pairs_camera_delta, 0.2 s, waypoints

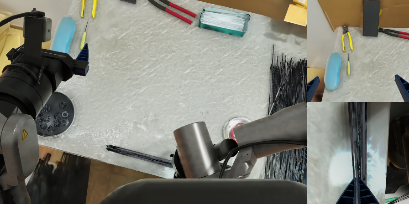R 80 177 813, 0 25 97, -25 94 -25, 1. L -205 -131 653, 14 -65 74, 98 18 -3, 101. Camera 860, 1 -26 -96

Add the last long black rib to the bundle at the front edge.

R: position x=+1 y=+7 z=+9 rotation rx=-0.5 ry=-0.2 rz=-0.1 grip=+11 | L: grip=+1
